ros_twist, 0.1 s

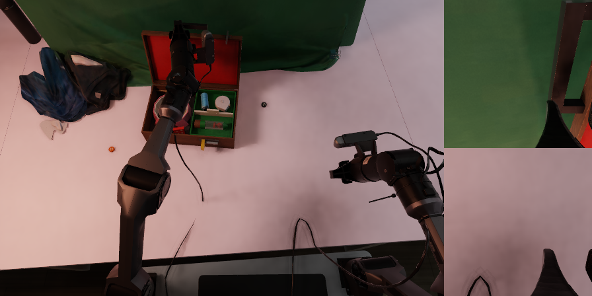R 246 -278 166, 30 2 -95, 9 -100 0, 32. L 658 147 277, 97 8 -23, -23 4 -97, 30. Camera -2 56 903, 42 -1 -91, -7 -100 -2

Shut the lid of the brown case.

right_twist: {linear: {x: 0.000, y: 0.000, z: 0.000}, angular: {x: 0.00, y: 0.00, z: 0.00}}
right_gripper: {position: 0.032}
left_twist: {linear: {x: 0.000, y: 0.000, z: 0.000}, angular: {x: -0.02, y: -0.01, z: 0.03}}
left_gripper: {position: 0.029}
